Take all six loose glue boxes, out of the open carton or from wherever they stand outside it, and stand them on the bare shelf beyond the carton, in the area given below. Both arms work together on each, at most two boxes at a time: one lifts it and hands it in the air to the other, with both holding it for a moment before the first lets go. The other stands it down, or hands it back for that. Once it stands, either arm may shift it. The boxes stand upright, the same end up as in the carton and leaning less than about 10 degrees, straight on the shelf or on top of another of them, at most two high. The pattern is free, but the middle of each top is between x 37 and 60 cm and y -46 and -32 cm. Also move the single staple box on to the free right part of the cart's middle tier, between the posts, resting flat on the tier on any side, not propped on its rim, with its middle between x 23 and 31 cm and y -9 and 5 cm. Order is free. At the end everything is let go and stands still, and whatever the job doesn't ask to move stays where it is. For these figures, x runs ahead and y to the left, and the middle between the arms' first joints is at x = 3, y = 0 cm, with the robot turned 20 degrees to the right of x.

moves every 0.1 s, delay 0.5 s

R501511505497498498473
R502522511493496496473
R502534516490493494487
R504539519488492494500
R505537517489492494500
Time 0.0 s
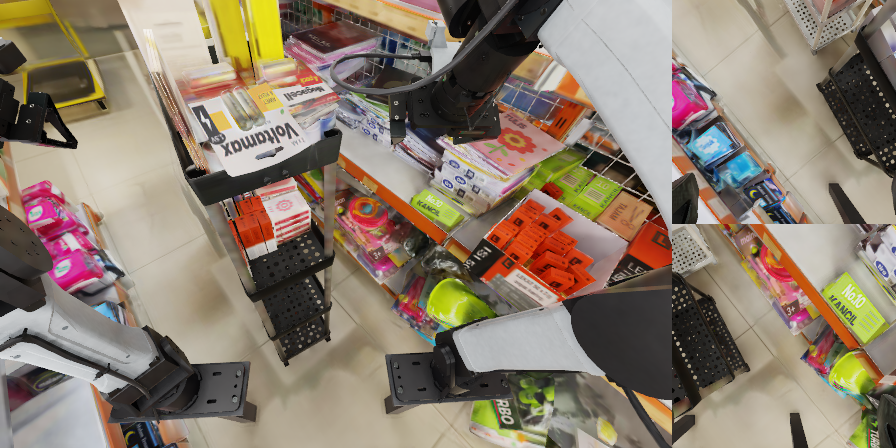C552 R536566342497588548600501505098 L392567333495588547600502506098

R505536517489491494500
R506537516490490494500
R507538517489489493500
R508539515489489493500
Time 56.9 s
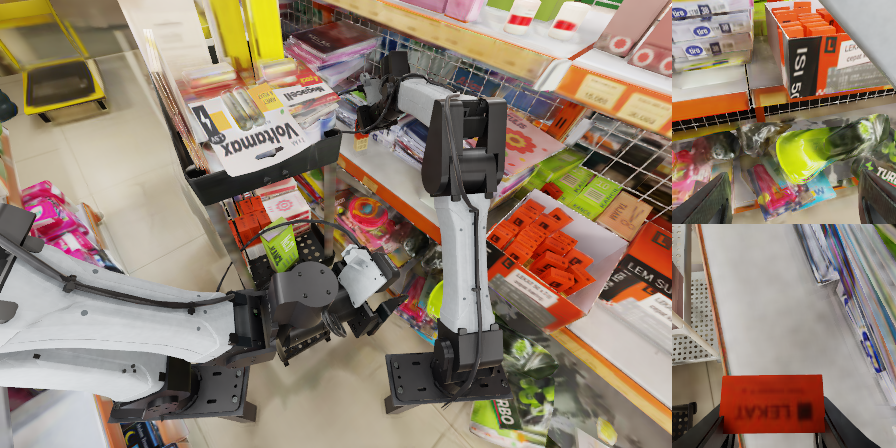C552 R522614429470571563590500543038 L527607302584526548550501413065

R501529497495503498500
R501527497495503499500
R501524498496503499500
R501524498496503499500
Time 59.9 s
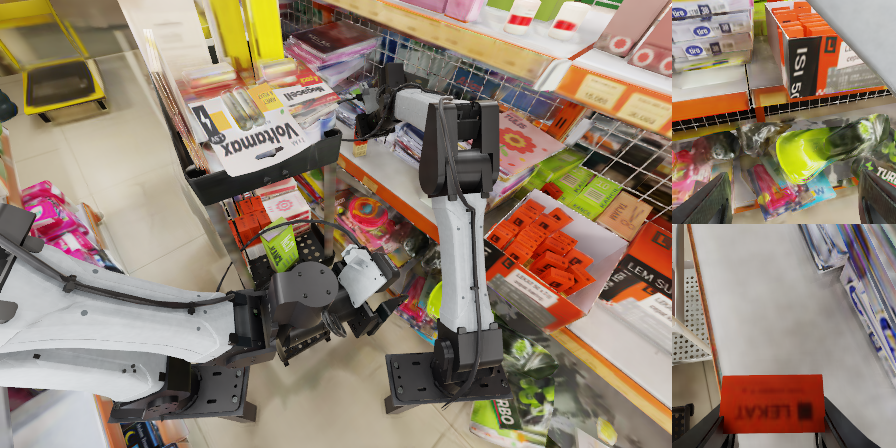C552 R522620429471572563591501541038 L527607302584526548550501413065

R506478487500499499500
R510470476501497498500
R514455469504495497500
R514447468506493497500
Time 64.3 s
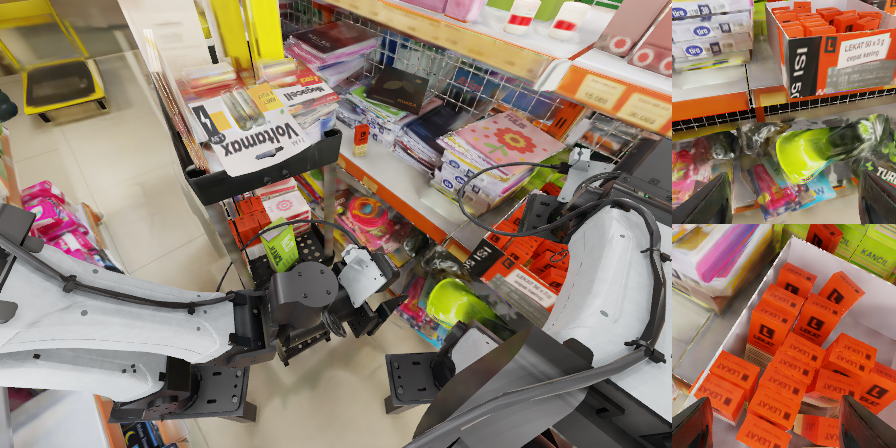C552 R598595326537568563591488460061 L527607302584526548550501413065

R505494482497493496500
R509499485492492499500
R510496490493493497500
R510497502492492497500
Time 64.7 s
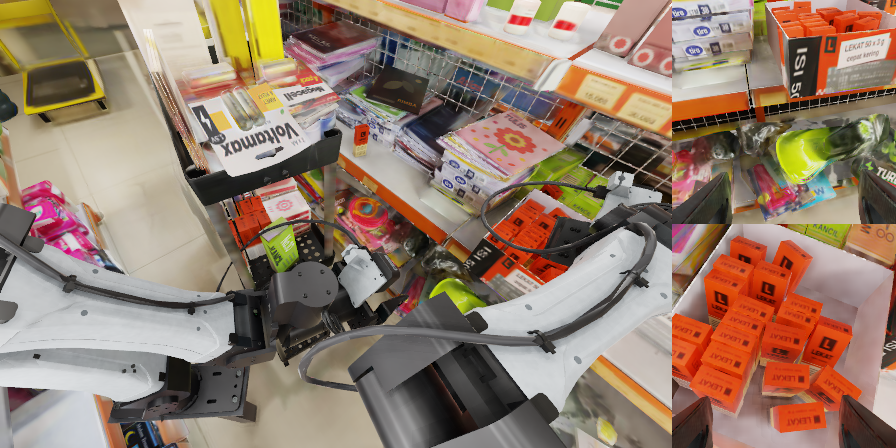C552 R602594312543567560587489451061 L527607302584526548550501413065

R507498510492493497500
R508500511491494498500
R509501508491497499500
R509494504494500497500
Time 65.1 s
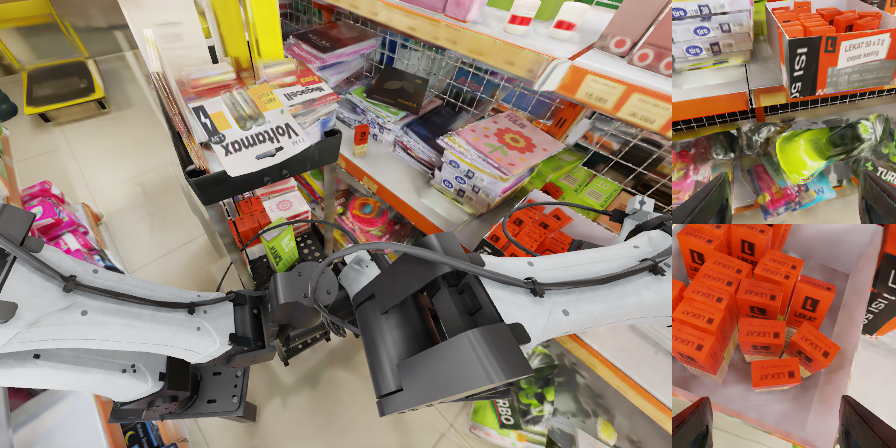C552 R604598304538573557587492452061 L527607302584526548550501413065

R509492503496501497500
R508492503498501497500
R508493504498500498500
R507493505
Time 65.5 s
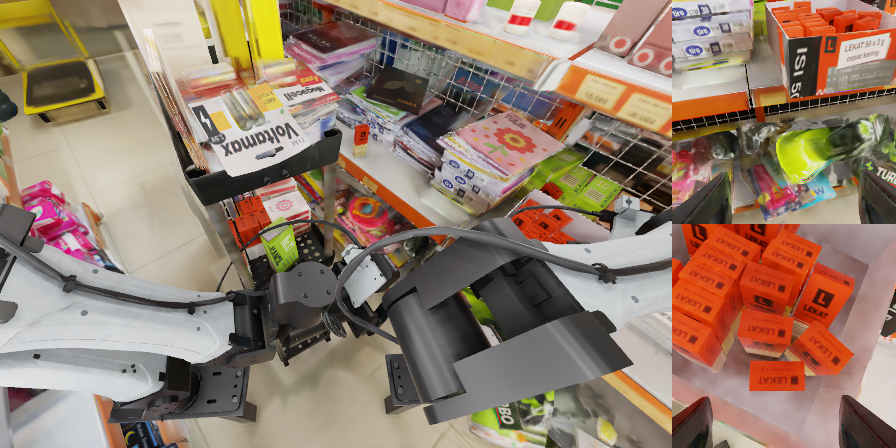C552 R605602307530579553592491461061 L527607302584526548550501413065

R508493505498500498500
R507493505
R507491504
R506488503500501497500
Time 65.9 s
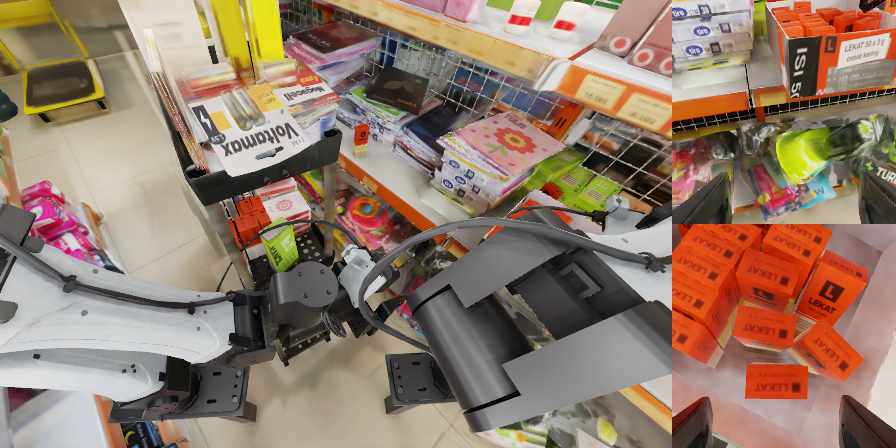C552 R606606308527584548592492463061 L527607302584526548550501413065

R505488502501501497500
R506487502501501496500
R505487501501500496500
R505487501502500496500
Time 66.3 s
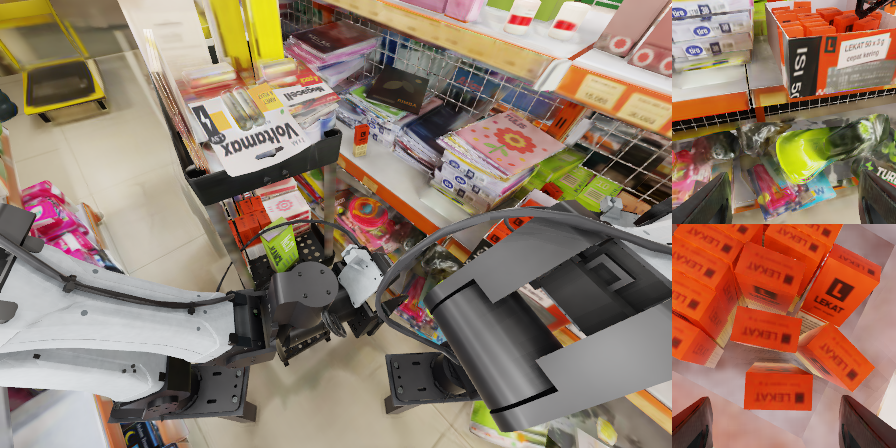C552 R607608309524586545593493464061 L527607302584526548550501413065

R505487502502500496500
R504487502502500496500
R504487502502500496500
R504487502502500496500
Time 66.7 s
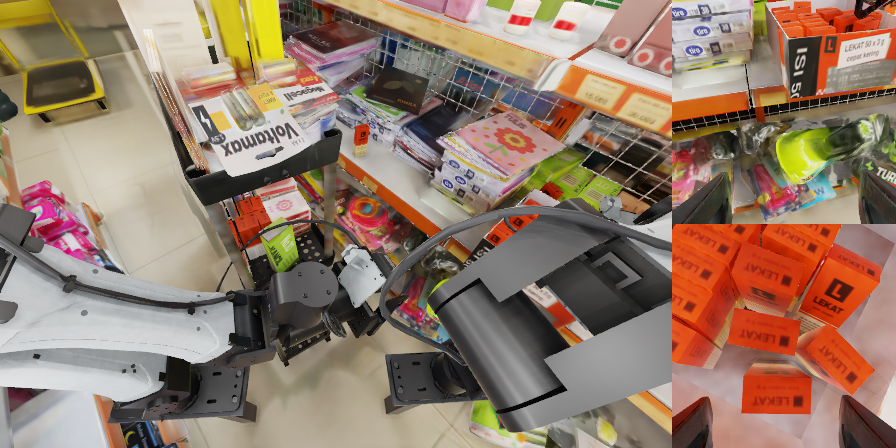C552 R607608309524586545593493463061 L527607302584526548550501413065

R504487502502500496500
R504487502502500496500
R504487501502500496500
R503490501501500497500
R501494500
R500497500
R500497500
R500497500
R500497500
R500498500
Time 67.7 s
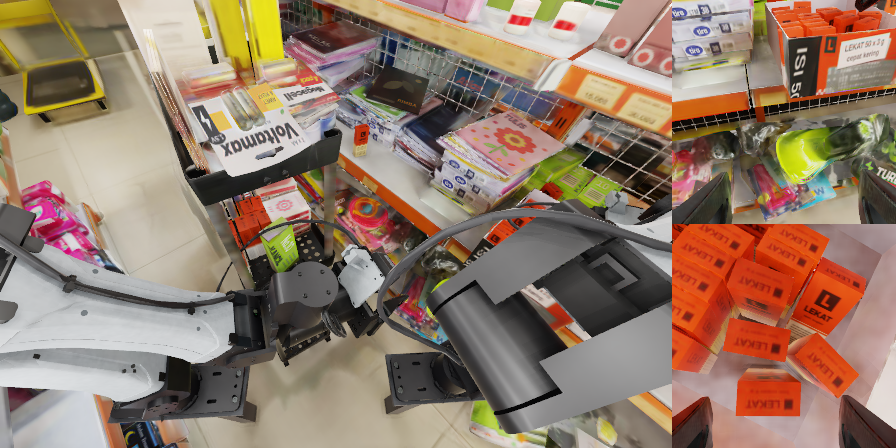C552 R609606310527585546593491463061 L527607302584526548550501413065

R500498500
hold
R499498499
R500498499
R499498499
R500499500500500500495
R500500500500500500495
R497504501500502504490
R495507502500504507490
R496511502499504509494
R498513501498503508500
R499513500498501507500
R499513500498501506500
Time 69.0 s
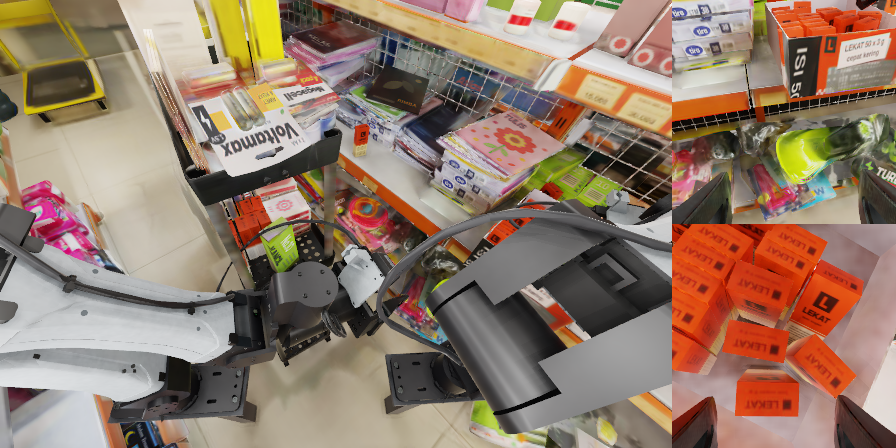C552 R609605310527585546592491463055 L527607302584526548550501413065

R499514500497500507500
R499514500497500507500
R499512500498500506500
R500509499498500504500
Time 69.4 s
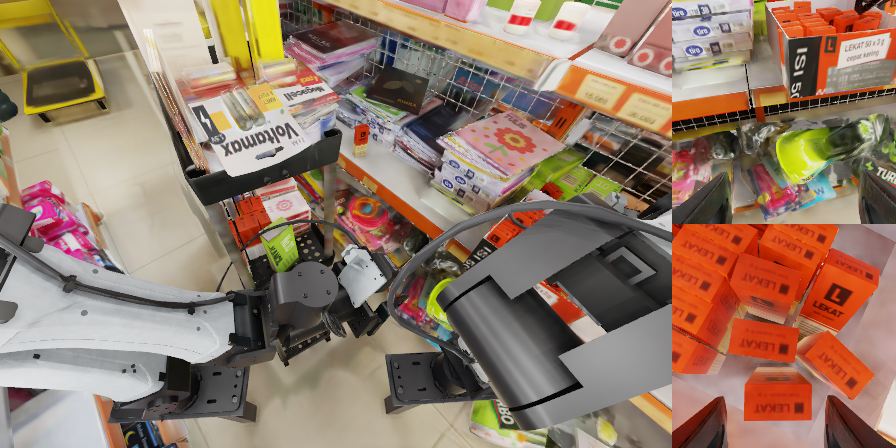C552 R608608310522587544592497461048 L527607302584526548550501413065

R500509499498500504500
R500510499498500504500
R500511499498500505500
R500509499498500504500
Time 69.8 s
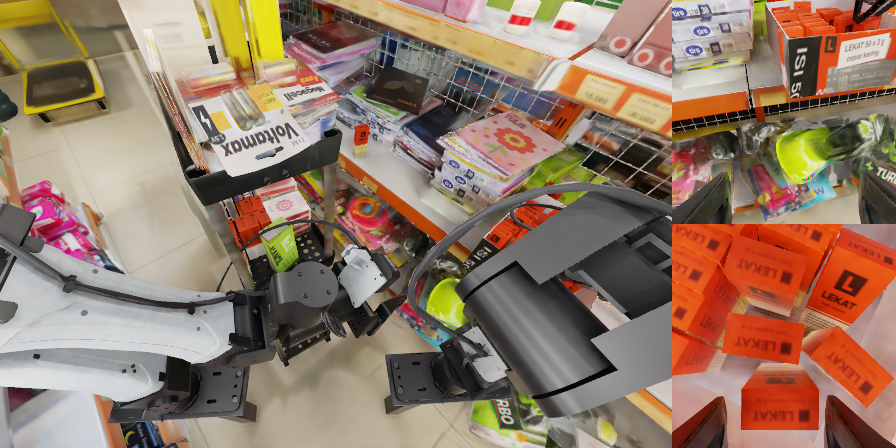C552 R608612310517589542592501460048 L527607302584526548550501413065

R500506499499500503500
R500503499
R500503499
R500503500
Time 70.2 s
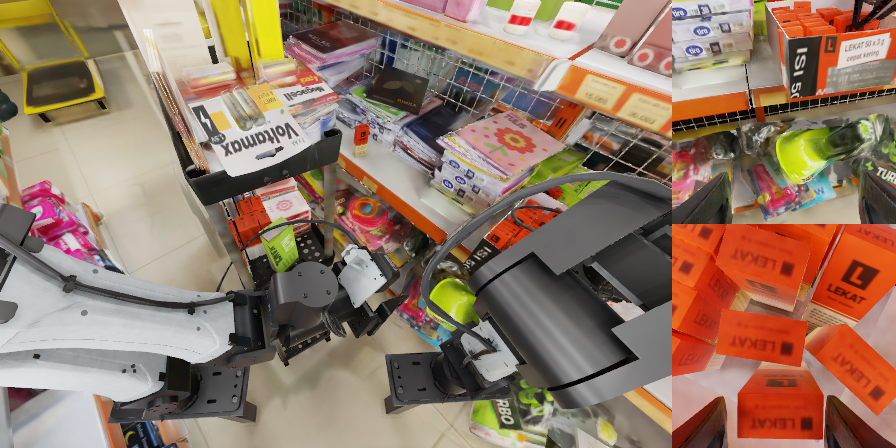C552 R608614310514590541592504460048 L527607302584526548550501413065

R500503500
R500503499
R500503499
R500503499
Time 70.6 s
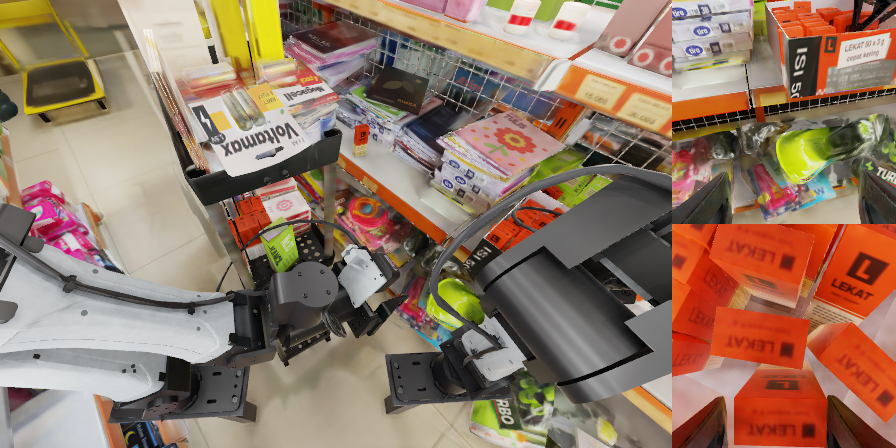C552 R608615310512591540592506460048 L527607302584526548550501413065

R500503500
R500503500
R500502500
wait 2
R500501500500500501495
R500501500500500501495
R500501500500500500490
R500501500500500500490
R500501499500500500490
R500501499500500500495
R498493499502500497495
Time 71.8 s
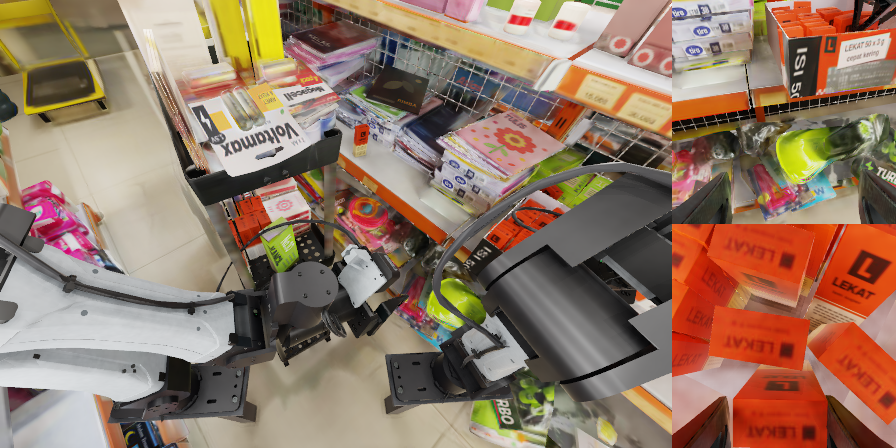C552 R608616310511591540592506460044 L527607302584526548550501413065

R495485498503500494495
R491473496506502488505
R488467494508503485500
R485465493508505486500
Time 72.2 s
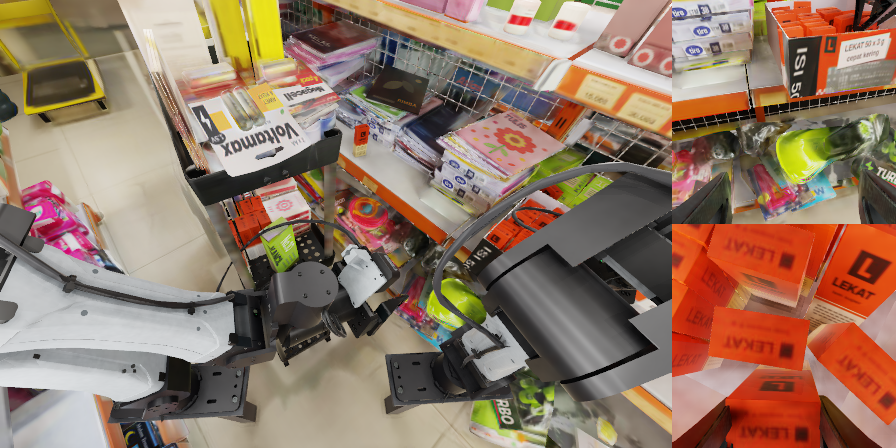C552 R608616310511591540592506460039 L527607302584526548550501413065

R484470492507506490500
R488484494504505496500
R488481497504503497500
R485474499505502495500
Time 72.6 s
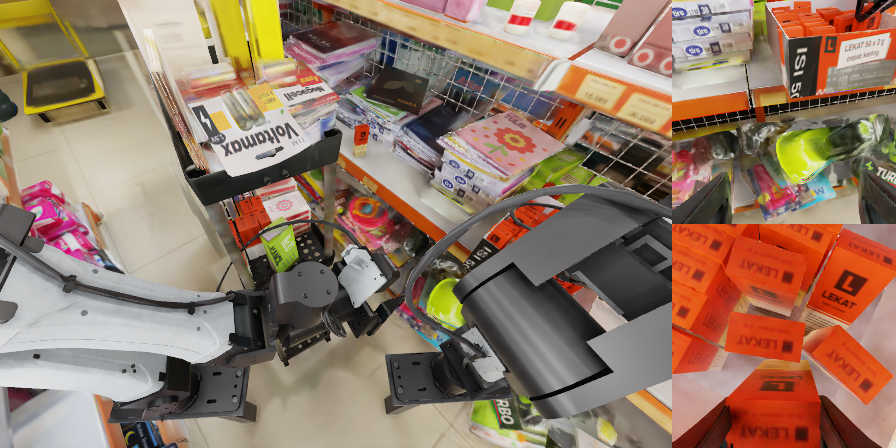C552 R607608310521587544592498460039 L527607302584526548550501413065

R488469500505501493500
R480469505506495493500
R472475508505490495500
R473483509504489497500
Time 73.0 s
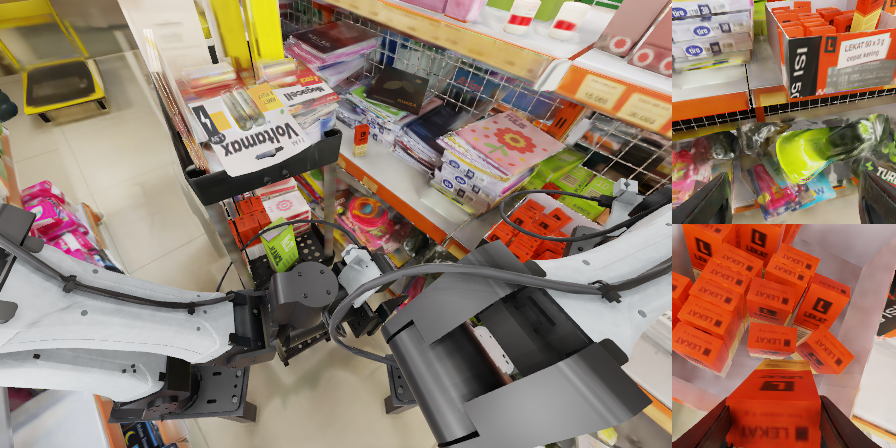C552 R603597309534580549589489456039 L527607302584526548550501413065

R470485512504485498500
R466489515502480500500
R464492518500476501500
R466493518498475501500
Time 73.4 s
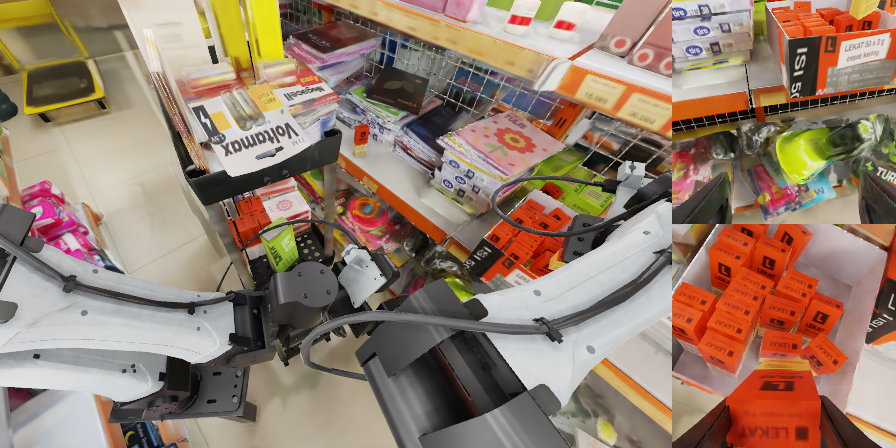C552 R598588309538575554589485457039 L527607302584526548550501413065

R469496517496476502500
R472499516494476502500
R473501514493476502500 L511500508502499497500
R472502512493476502500 L521500515504498494500
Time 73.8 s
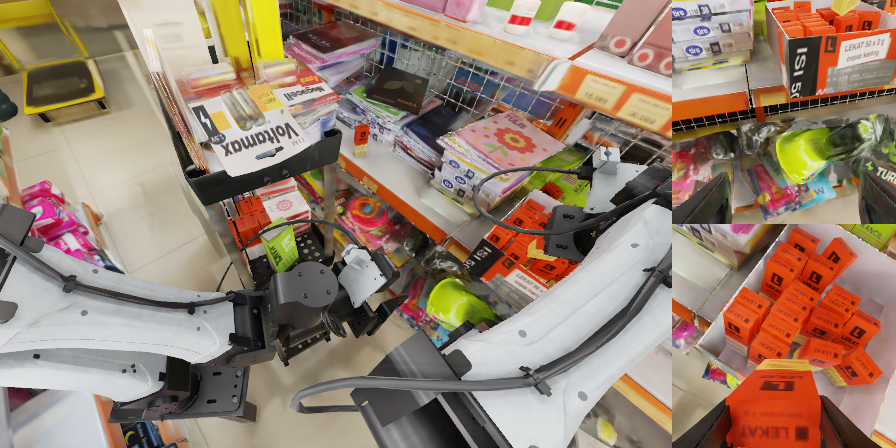C552 R588584312529574561595487471039 L527607302584526548550501413065

R473504511494477501500 L530504523505498493500
R473504509494477501500 L535500527506498492500
R481503506496483501500 L526497523505498494500
R482505506495483500500 L527498523506498495500
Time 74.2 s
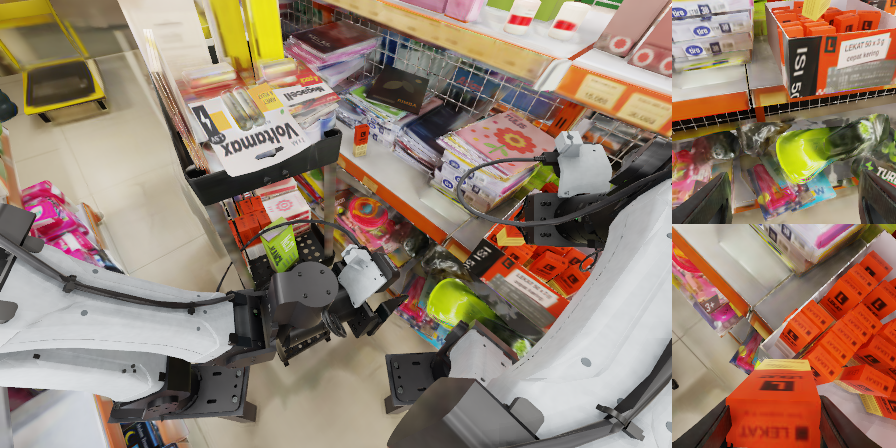C552 R577583317510578561599489498039 L528607302584525548550500413065

R480507506495481501500 L531495526507498492500
R484506504496485500500 L526498523506498494500
R486508503496486500500 L523501521505498496500
R486508501496486500500 L522498520505499495500
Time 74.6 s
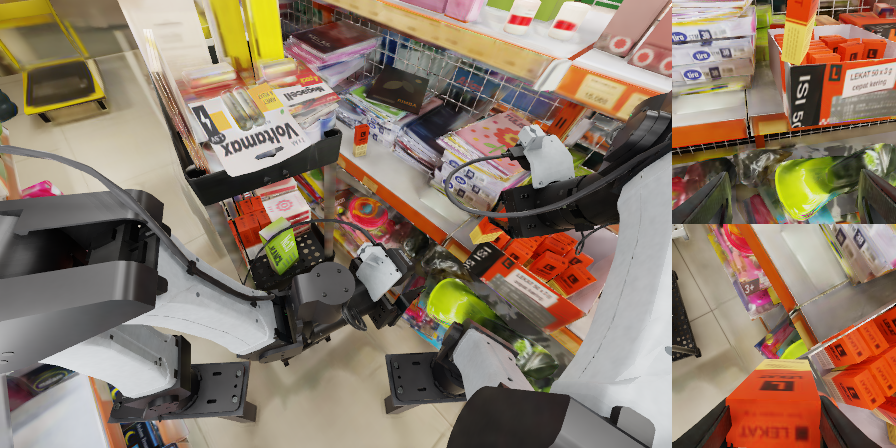C552 R568585321493583555597493522039 L536608307585515550551499414065

R486509501495486500500 L523497522505498494500
R490507501496489500500 L517500519504499496500
R490505499498492499500 L515500516504499497500
R491504497499493499500 L513499514504499497500
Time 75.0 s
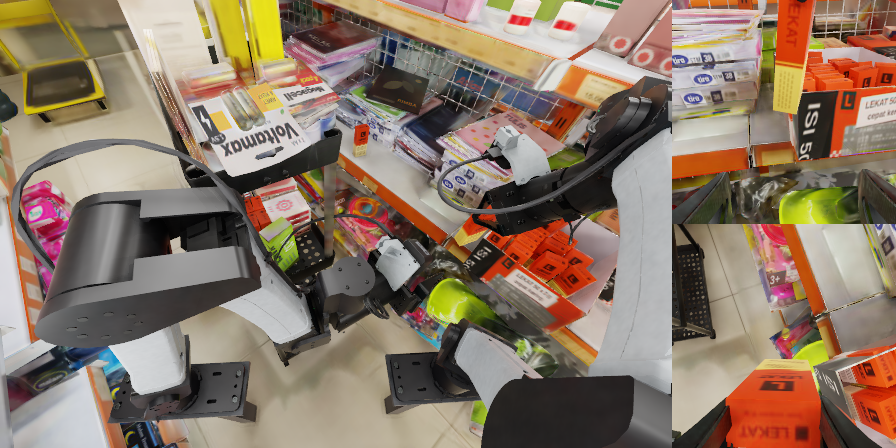C552 R563587322484586548593496538039 L545607313585505553553500415065

R491505496498495499500 L513499513504500497500
R492506495498496500500 L511500512503499498500
R493507495498496500500 L510501512503499498500
R493508494498497500500 L509500512503499498500
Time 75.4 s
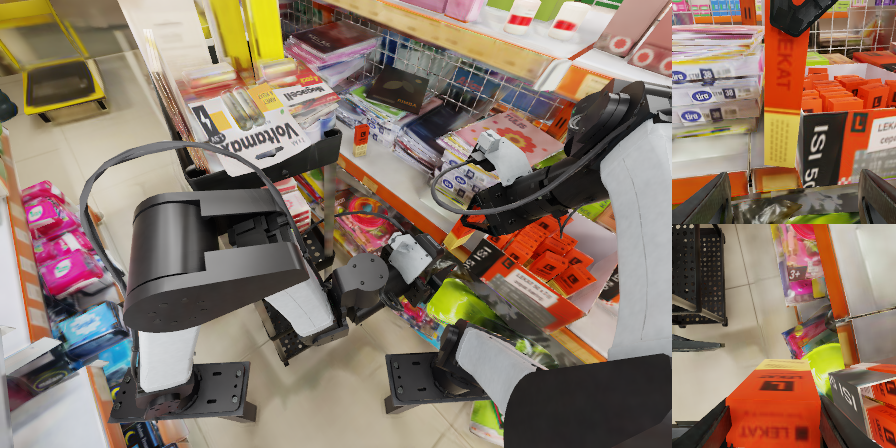C552 R559589323478588541587500548039 L551607317584499554554499416065

R492509493497497500500 L509501512503499498500
R493509493497498500500 L507501512
R495510493497499500500 L505501510
R497510493497500500500 L503501509
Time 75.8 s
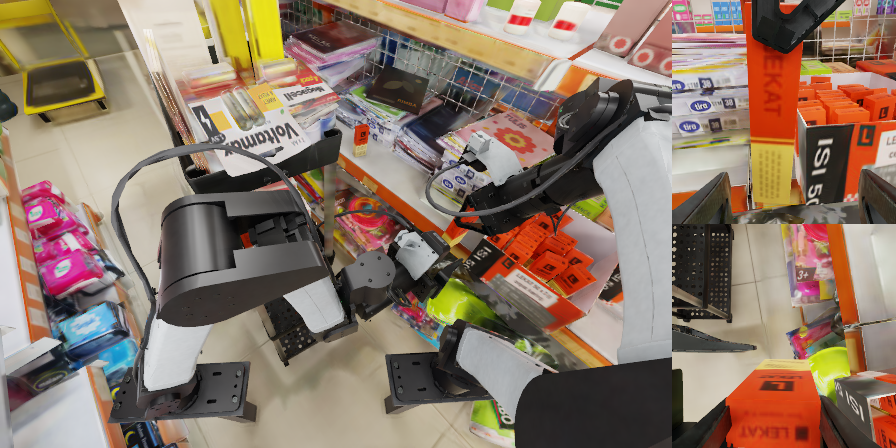C552 R557590323476589539585500553039 L554607319583495555555499416065

R498510494497500501500 L502500508
R498509495497500501500 L502500508
R498510495497500501500 L502501508
R498510495497500501500 L502501508
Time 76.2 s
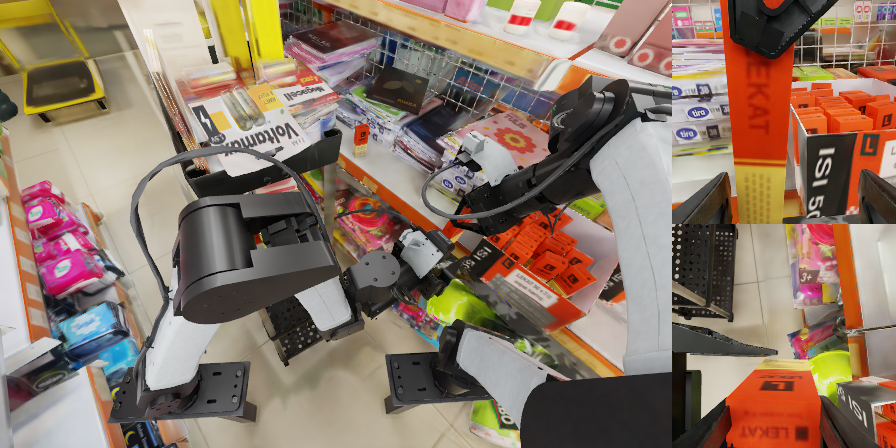C552 R555590323475589539583499556039 L557607321583492555555499417065

R498510495497500501500 L502500508
R498509495497500501500 L502501508
R498509495497500501500 L502501508
R499507496 L503501508
R499506496 L503500507
R499506496 L502501507
R499506496 L502501507
